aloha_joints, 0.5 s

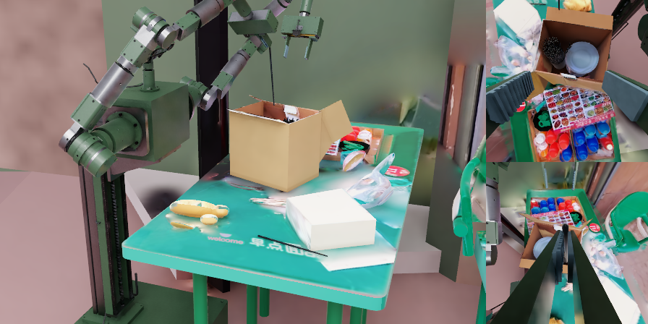R joints 56 112 -5 -41 145 63 -9, 325 274 544, 23 70 -68, 97 -21 11, 5. L joints -66 35 28 -70 -146 121 67, 364 520 465, -6 -43 -90, -99 16 -1, 86. Camera 947 -1676 847, -32 88 -34, 94 34 0
[-1.153, 0.610, 0.486, -1.224, -2.543, 2.117, 1.168, 0.99, 0.969, 1.959, -0.082, -0.712, 2.539, 1.097, -0.157, 0.06]

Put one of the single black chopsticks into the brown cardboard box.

[-1.153, 0.610, 0.486, -1.224, -2.543, 2.117, 1.168, 1.00, 0.940, 2.019, -0.050, -0.620, 2.493, 1.124, -0.151, 0.00]
